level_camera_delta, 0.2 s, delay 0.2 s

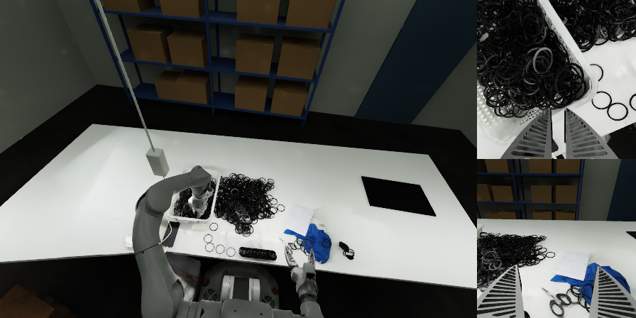R 338 1052 373, 11 37 92, 99 -1 -12, 119. L -211 1124 599, -18 98 5, 76 17 -63, 21. Camera 1280, 2 73 69, 100 -3 0

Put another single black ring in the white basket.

L533497466499489493501
